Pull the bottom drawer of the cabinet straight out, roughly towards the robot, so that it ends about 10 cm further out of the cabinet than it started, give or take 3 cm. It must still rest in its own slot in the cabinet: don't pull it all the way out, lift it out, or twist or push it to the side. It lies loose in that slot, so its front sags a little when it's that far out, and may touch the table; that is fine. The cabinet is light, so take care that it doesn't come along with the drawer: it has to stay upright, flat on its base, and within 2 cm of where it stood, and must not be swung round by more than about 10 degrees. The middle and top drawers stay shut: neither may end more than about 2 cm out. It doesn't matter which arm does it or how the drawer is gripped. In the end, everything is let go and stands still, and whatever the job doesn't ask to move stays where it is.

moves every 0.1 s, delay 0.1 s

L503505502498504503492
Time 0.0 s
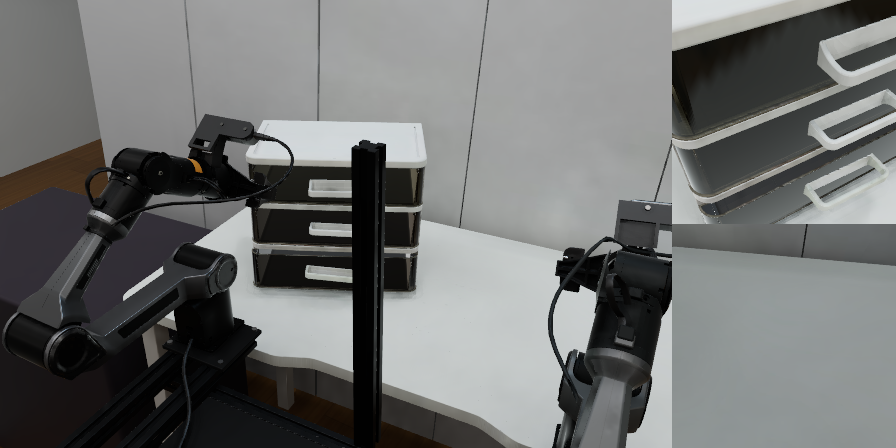C528 R596613423538549579592493460099 L463610488547549573585497447099

L505511504495508506492
L510518506493513511487
L512522508492515514491
L515524507493516516487
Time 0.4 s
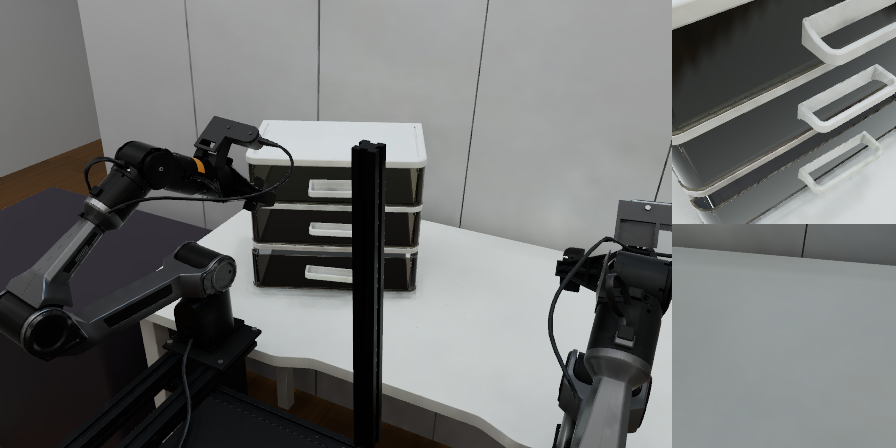C528 R596613423538549579592493460099 L465613489551557565579501438086

L516524507494515517490
L518524505496515518486
L519524504497514519491
L520524502499514519487
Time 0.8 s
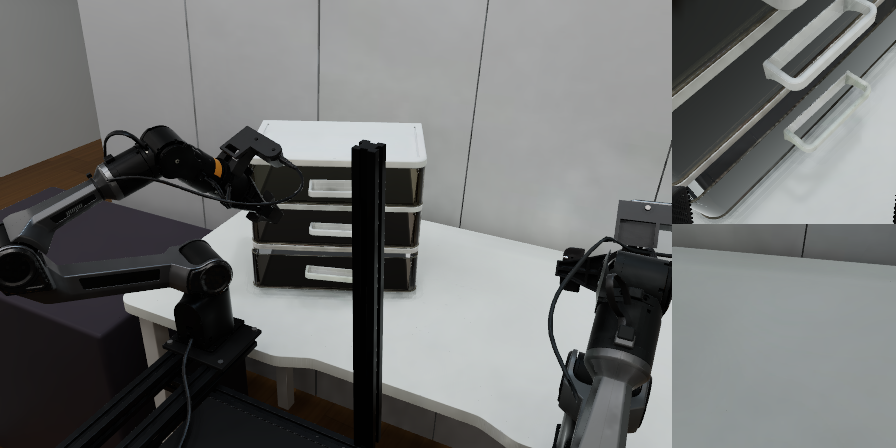C528 R596613423538549579592493460099 L470622490548571551564511424069

L523523501501514519491
L525522498504514520487
L524522497505511520491
L521523497508508520487
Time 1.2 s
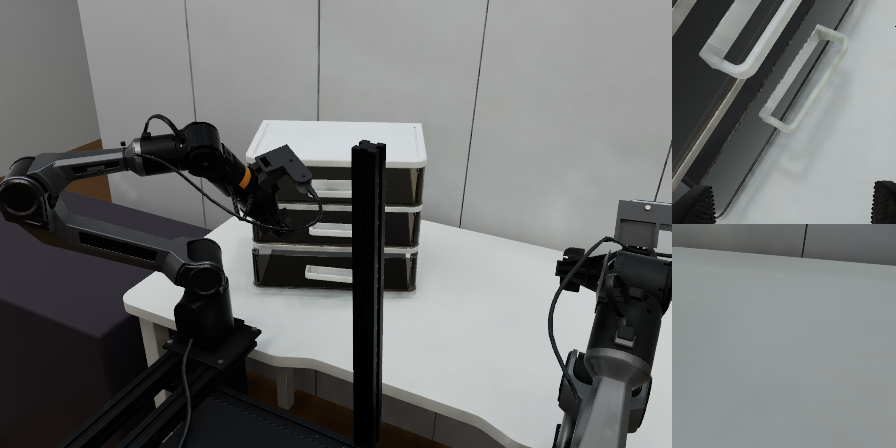C528 R596613423538549579592493460099 L478630490539581543545524414053

L519524497509507520491
L519523496512507520489
L519522497513507519493
L519521498515507518500
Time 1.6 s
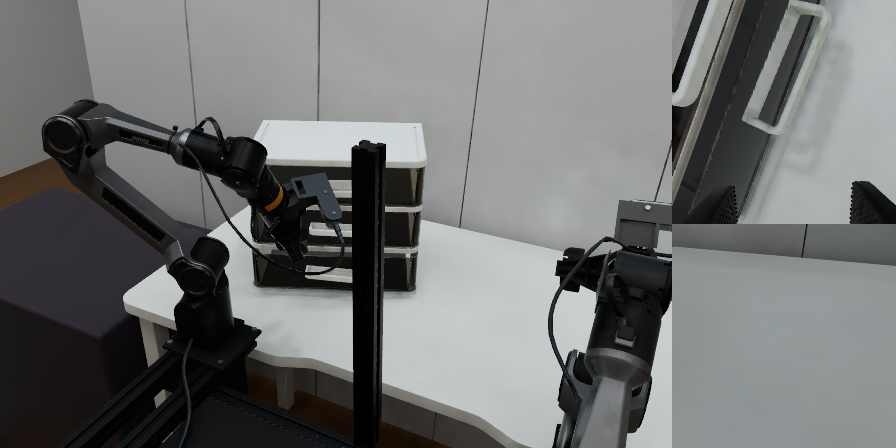C528 R596613423538549579592493460099 L485638488524584549529542414039

L518521499517507517500
L518519499517507515500
L517516499515506511500
L515514499513505509500
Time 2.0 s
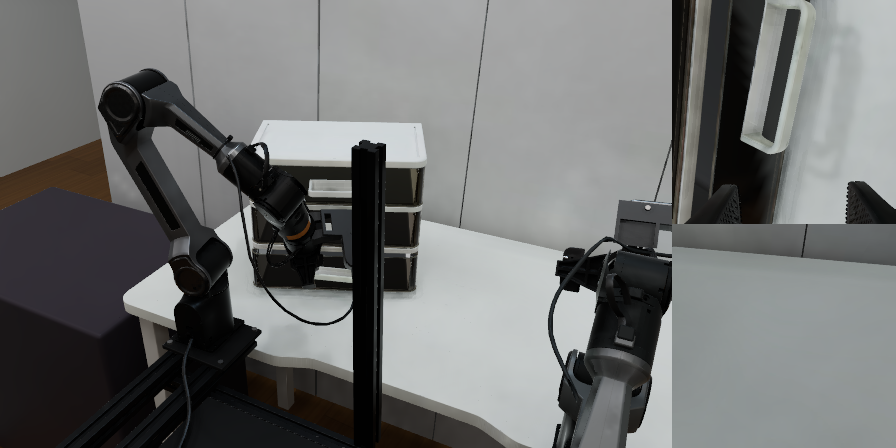C528 R596613423538549579592493460099 L490645487511578562510561421037

L511507499508503504500
L510505499507503503500
L510505498506502502500
L511505498506503502500
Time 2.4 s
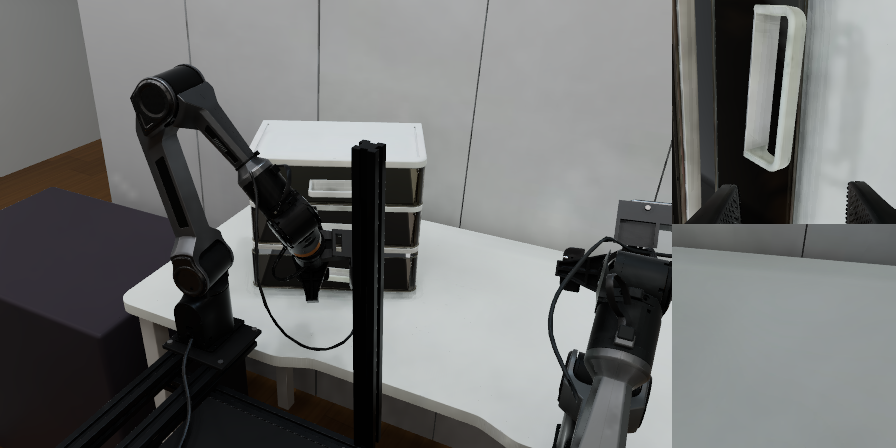C528 R596613423538549579592493460099 L493649487508572569501569427037

L511505498506503502500
L510504499506503502500
L510505498506503502500
L509503498505502501500
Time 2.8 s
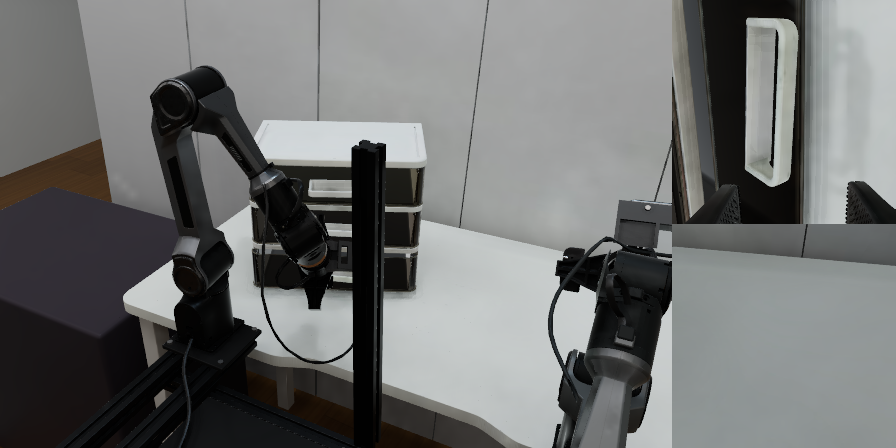C528 R596613423538549579592493460099 L495651487507568573495573432037

L507501499504501500500
L506499499
L505498499
L504498499
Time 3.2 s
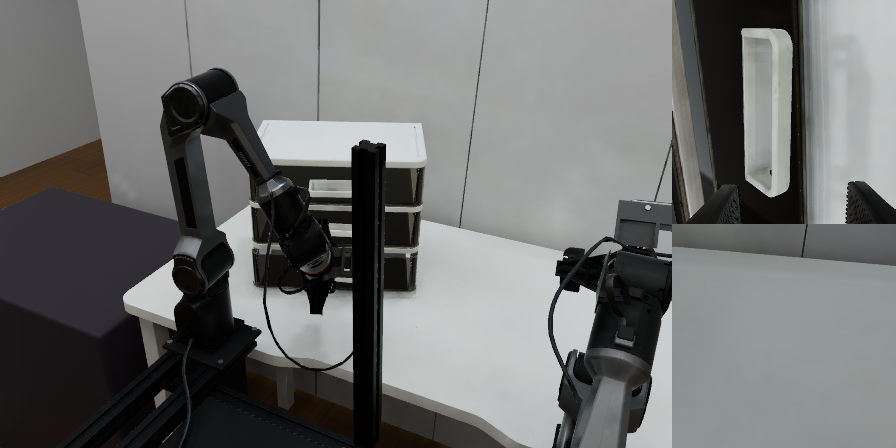C528 R596613423538549579592493460099 L496652487507566574493575434037

L504498500
L502498500
L501498501
hold
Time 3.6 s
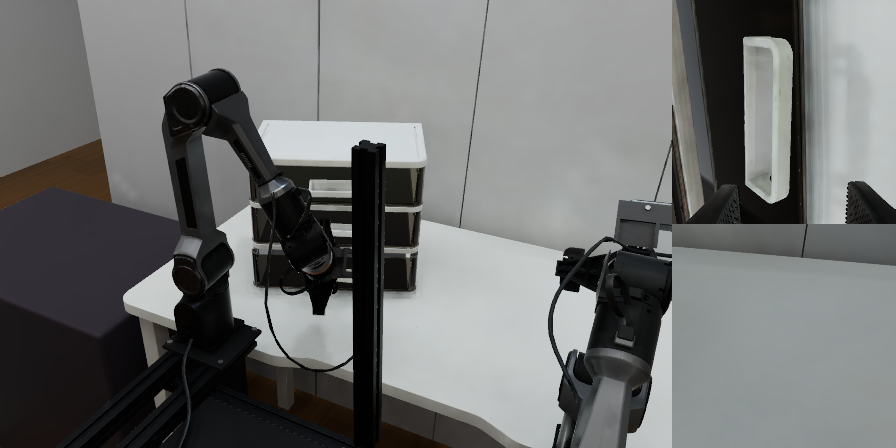C528 R596613423538549579592493460099 L497652487508566575494575434037

hold
hold
hold
L501511511
L502520520501500500500
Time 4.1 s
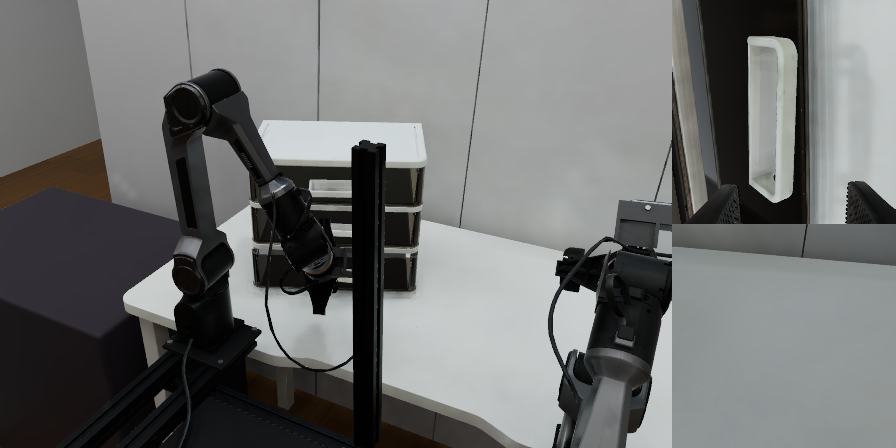C528 R596613423538549579592493460099 L497652487508565576494576435037

L501523522
L500524520
L500522517499501500500
L499520515
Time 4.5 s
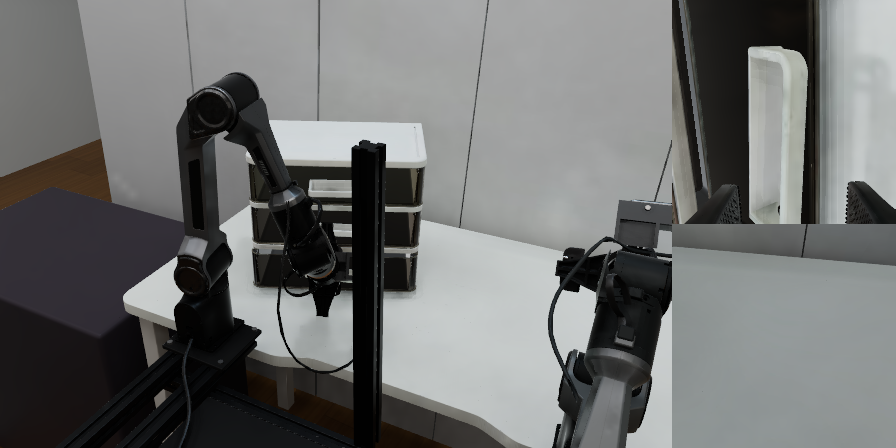C528 R596613423538549579592493460099 L498658494508563577494577437037

L498517513
L497512508
L497511506
L497510506
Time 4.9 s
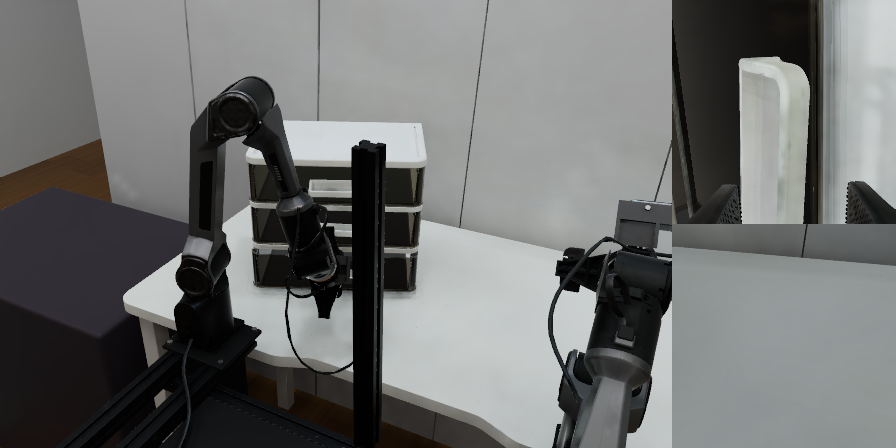C528 R596613423538549579592493460099 L499662498509563577495578437037

L496511506
L496510506
L495510506
L495510506
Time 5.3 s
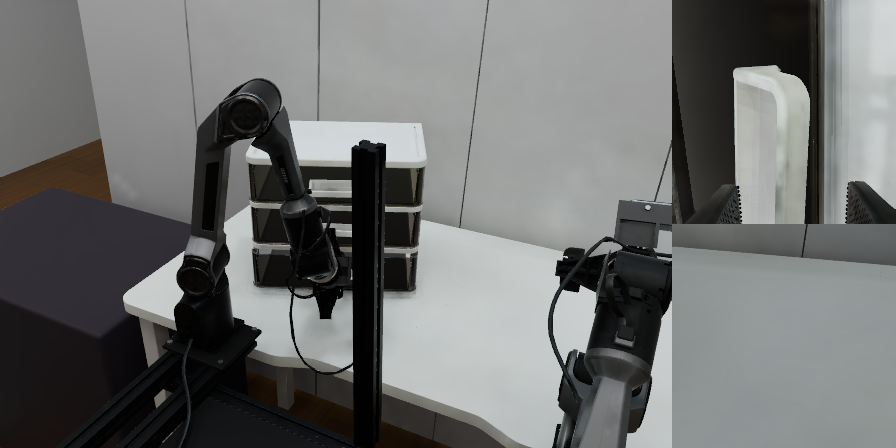C528 R596613423538549579592493460099 L499664500509563577494578437037

L495508504
L495506501
L494505499
L494505499
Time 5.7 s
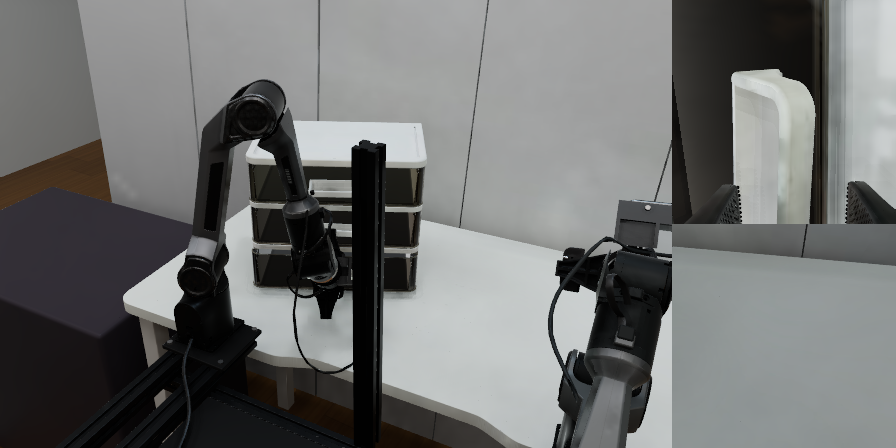C528 R596613423538549579592493460099 L500665502509563577495578437037

L494505499
L494505499
L495504499
L497502499
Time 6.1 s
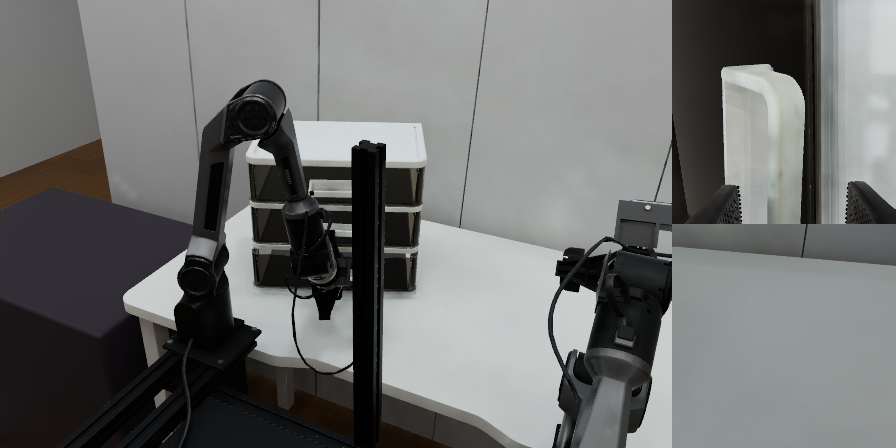C528 R596613423538549579592493460099 L499666502509564576494577436037

hold
hold
hold
L499500500501500500495
L499500500501500500495
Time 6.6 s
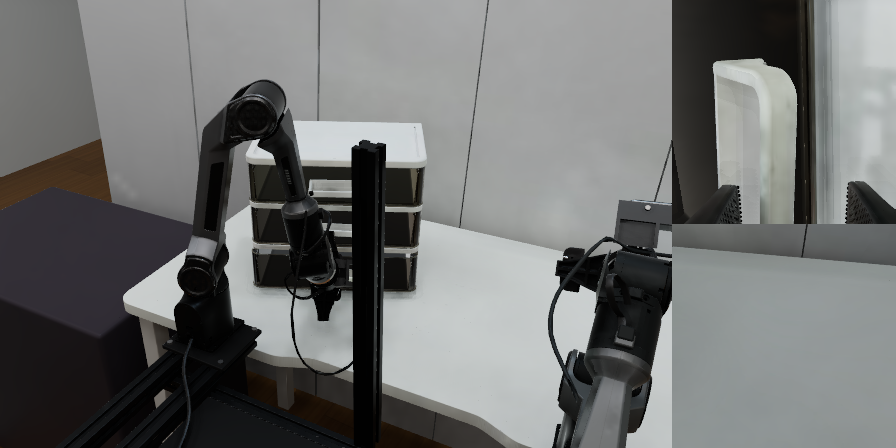C528 R596613423538549579592493460099 L498666501508564576494577436036

L499500501501499500490
L501499501501500500490
L501499501501500500490
L501498501501500500490
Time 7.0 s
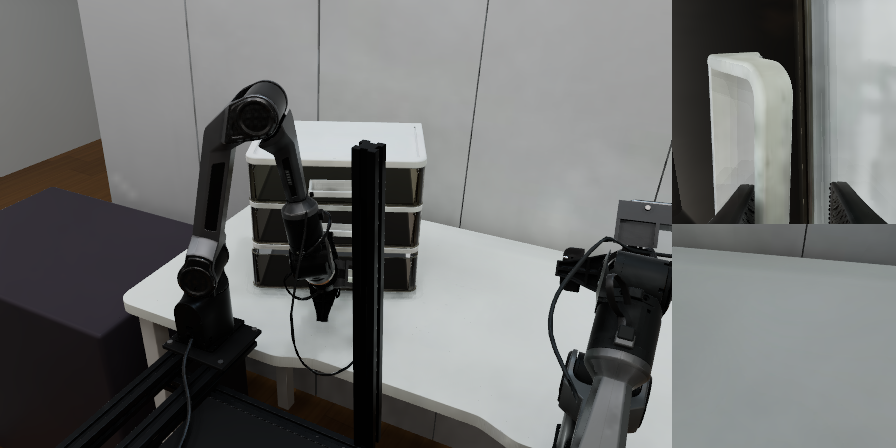C528 R596613423538549579592493460099 L498667502508564576494576436024

L501498501501500500490
L501498501501500500491
L501499500501500500493
L501499500500500500494
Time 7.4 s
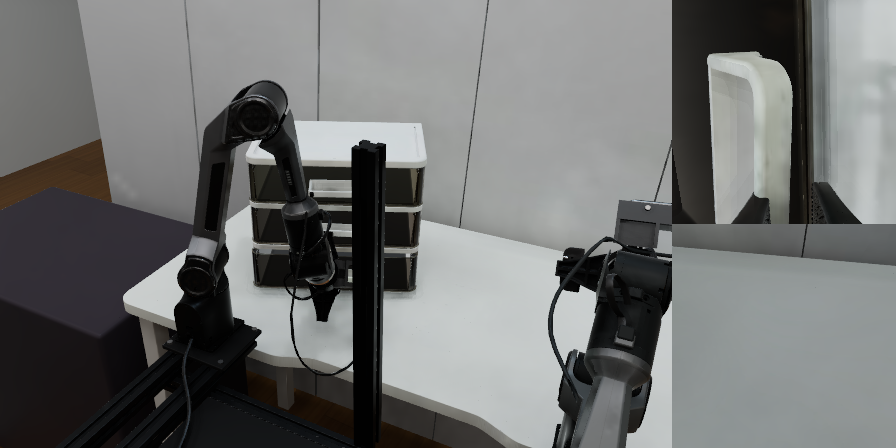C528 R596613423538549579592493460099 L498667502508564576494577436013

L501499500500500500495
L501499500500500500495
L501499491500500500505
L500499482
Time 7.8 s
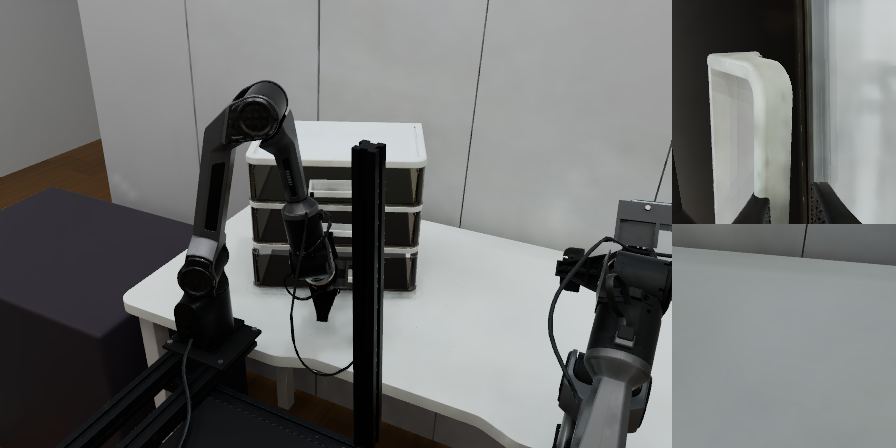C528 R596613423538549579592493460099 L498667501508564576494577436013

L499499471
L497499465
L496500464500500500500
L497501468
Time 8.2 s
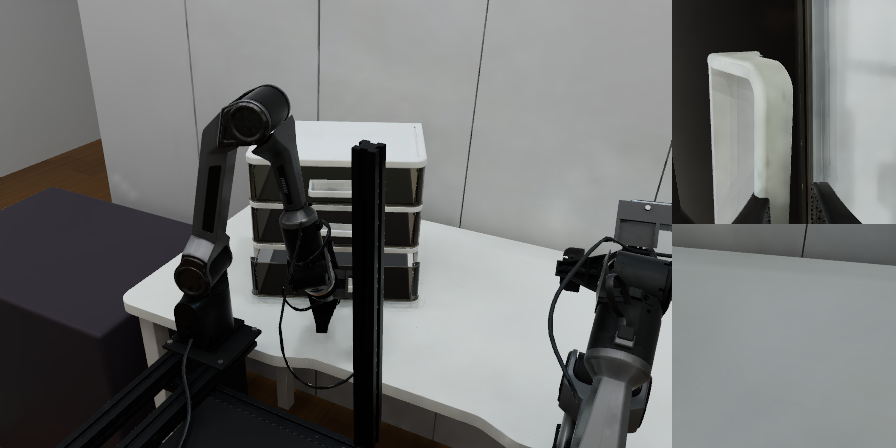C528 R596613423538549579592493460099 L498667492508565576494576436013

L497501473
L498501483
L498501487499500500500
L499502488
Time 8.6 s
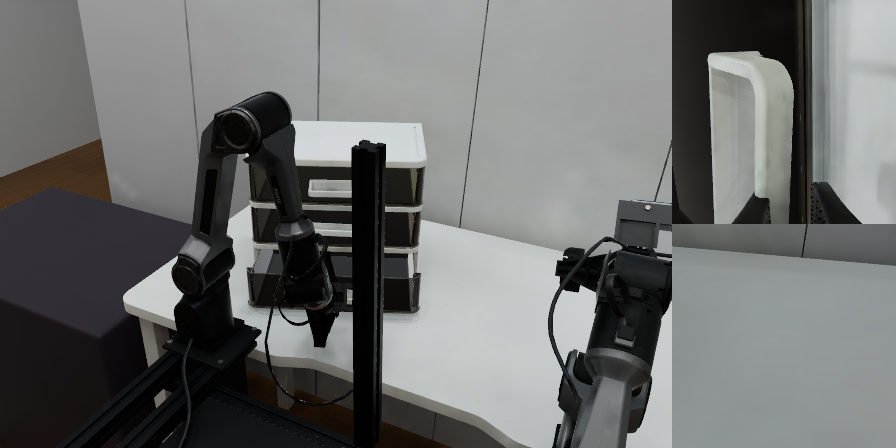C528 R596613423538549579592493460099 L497667484508565576494576436013

L499502487
L499503488
L499503489
L499503490
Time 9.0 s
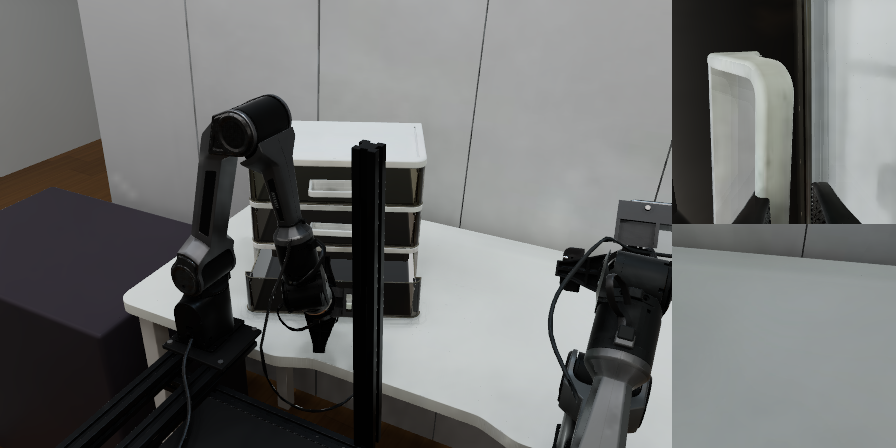C528 R596613423538549579592493460099 L497667480509565576494576436013

L499503490
L499503490
L500502493
L500502496
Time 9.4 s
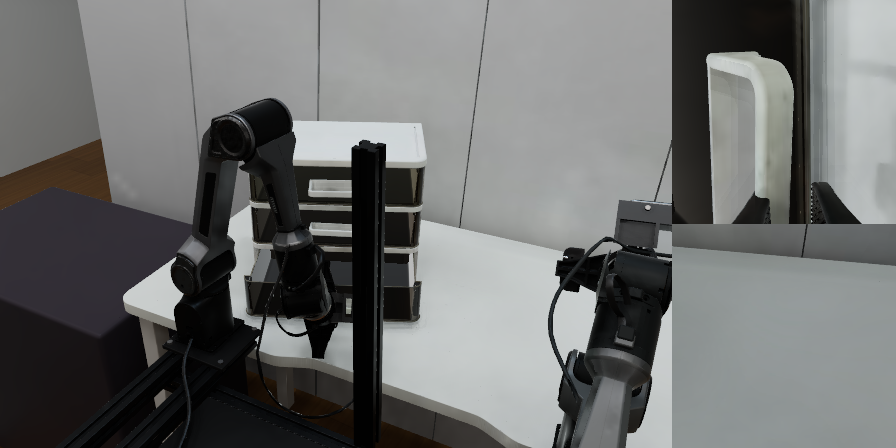C528 R596613423538549579592493460099 L497668478509564576494576436013

L500502498
L500501498
L500501498
L500501498
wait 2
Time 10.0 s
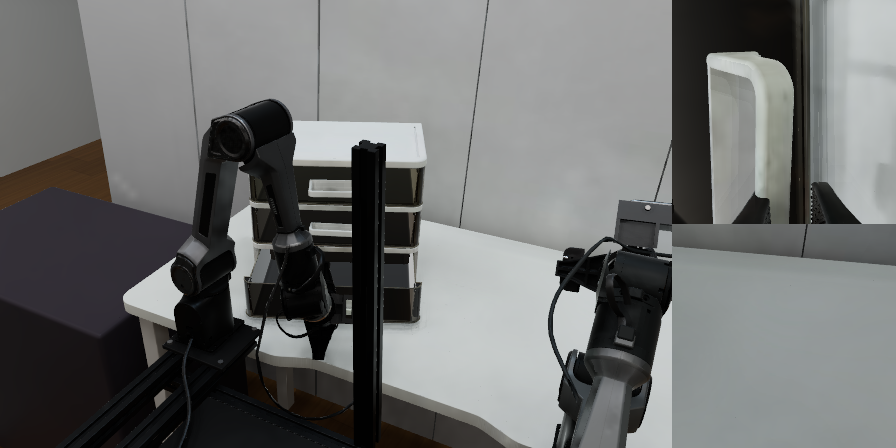C528 R596613423538549579592493460099 L497668477509564576494576436013

L500501499499500501524
L500501499499500501524
L500501500499500500514
hold
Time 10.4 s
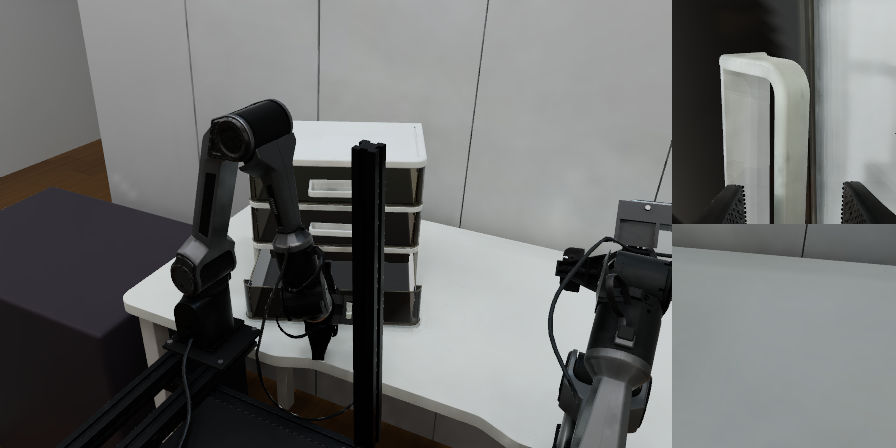C528 R596613423538549579592493460099 L497668477509565576493576436034

hold
hold
hold
L498495493498499499500
L497488486497499500500
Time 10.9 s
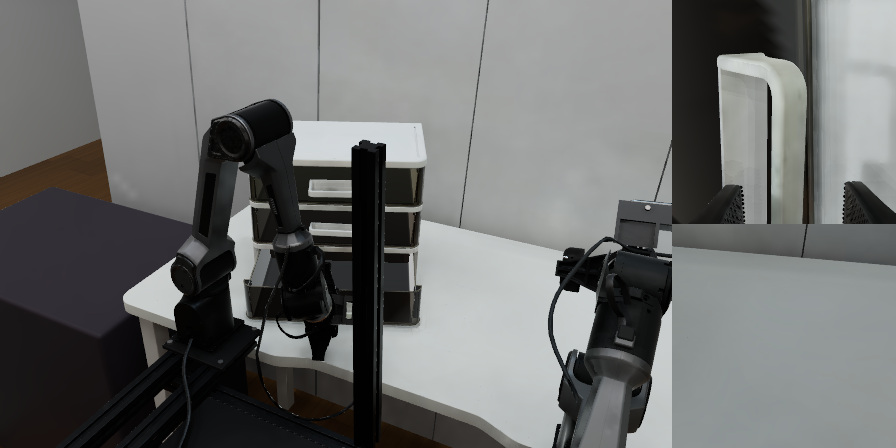C528 R596613423538549579592493460099 L497668476509565575493576435035

L497480483492500501507
L498473484489500502507
L498466488485501502510
L497461491483501503507
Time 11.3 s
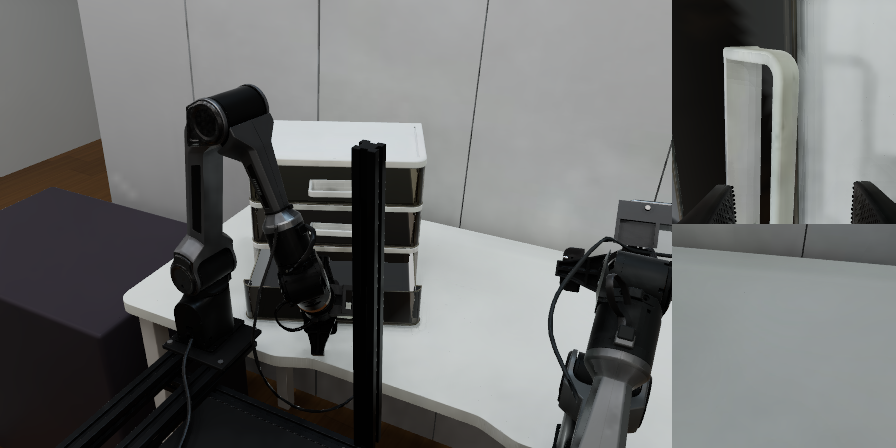C528 R596613423538549579592493460099 L497662471509573568494568427042

L497472496488501502500
L497485499495501502500
L498495501
L500497501
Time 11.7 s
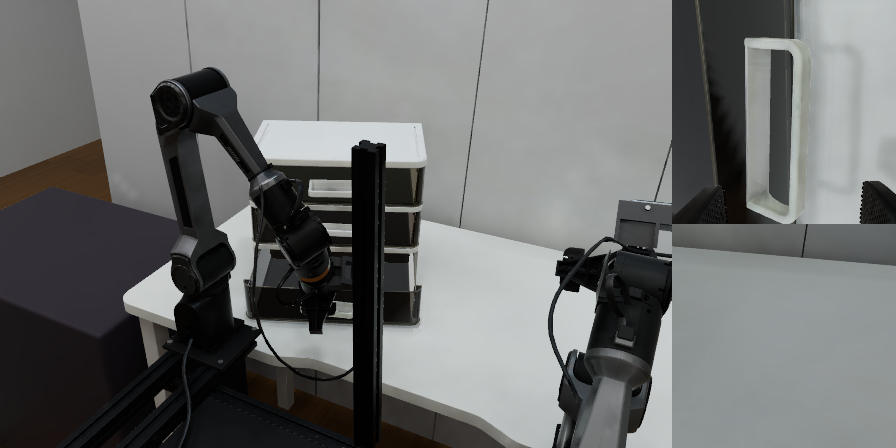C528 R596613423538549579592493460099 L496654469507581558494558419047

L500497501
L501497501
L501497501
L501498500
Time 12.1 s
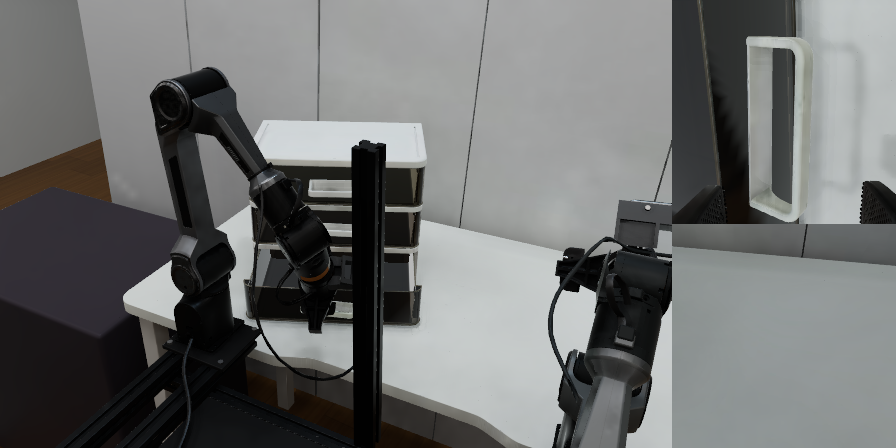C528 R596613423538549579592493460099 L496654469507581558493558419047

hold
hold
hold
hold
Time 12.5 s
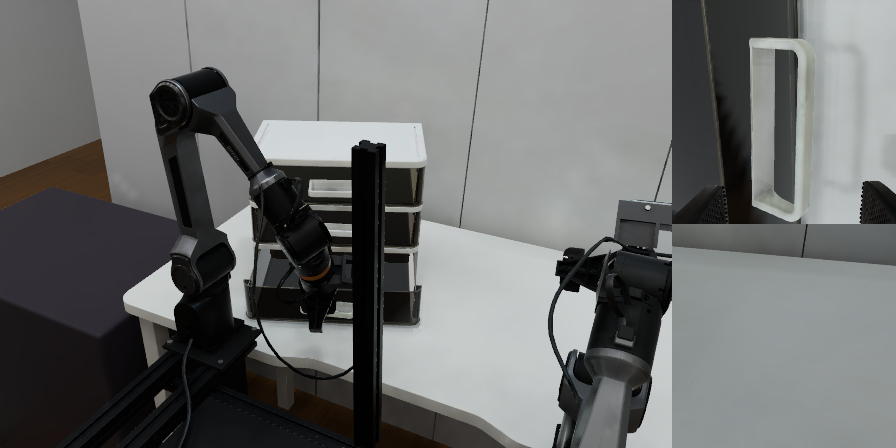C528 R596613423538549579592493460099 L496654469507581558493559419047

hold
hold
hold
hold
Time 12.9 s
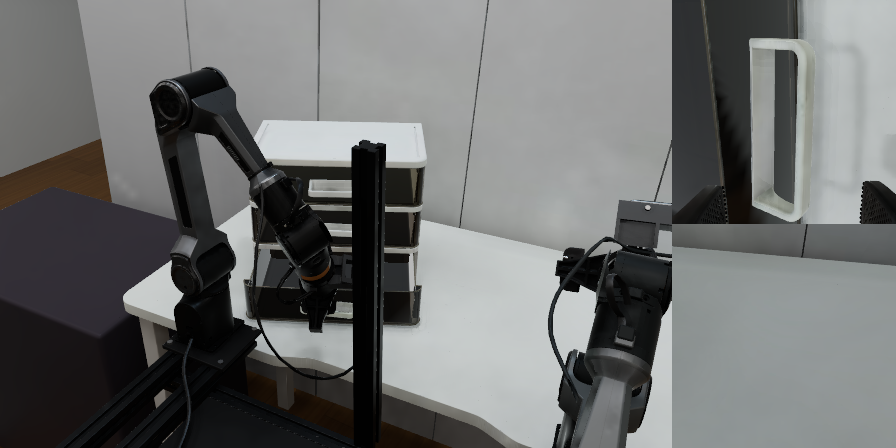C528 R596613423538549579592493460099 L496654469507581558493559419047

hold
hold
hold
hold
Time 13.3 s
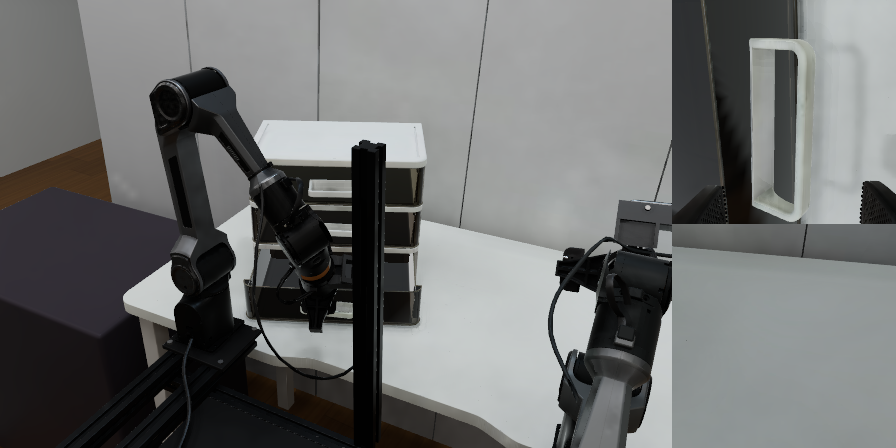C528 R596613423538549579592493460099 L496654469507581558493559419047

hold
hold
hold
hold
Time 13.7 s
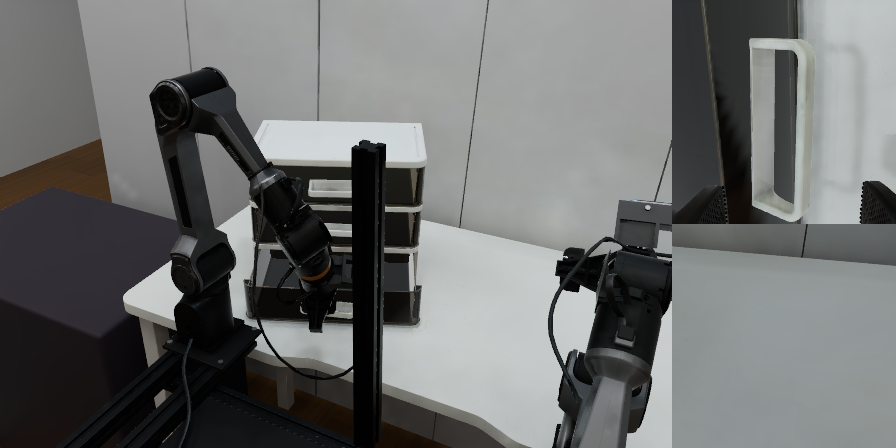C528 R596613423538549579592493460099 L496654469507581558493559419047

done
